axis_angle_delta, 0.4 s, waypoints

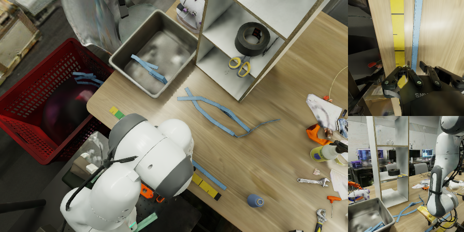R 367 -35 27, 0 -1 -100, 100 -1 0, 35. Camera 224 -94 1320, 19 15 -97, 64 -77 1

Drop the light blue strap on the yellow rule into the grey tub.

position: 0.0 0.0 -1.5; rotation: 0.60 0.80 -0.04 0.7; gripper: 3.5
